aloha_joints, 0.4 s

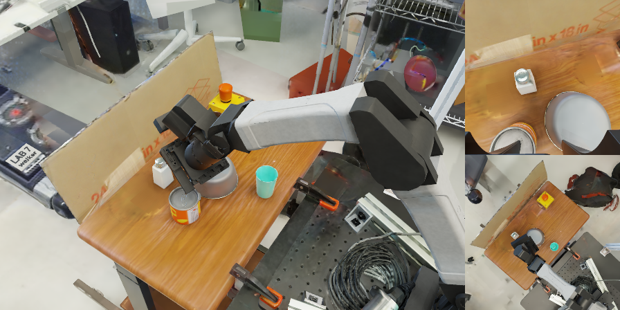R joints 8 129 99 -26 13 17, 528 48 71, 57 -15 -81, -23 -97 2, 57. Camera 166 420 706, 40 -55 -73, -81 -59 1
[0.140, 2.260, 1.727, -0.447, 0.231, 0.294, 0.77]

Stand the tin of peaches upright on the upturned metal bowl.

[0.263, 2.175, 1.667, -0.511, 0.406, 0.557, 0.89]
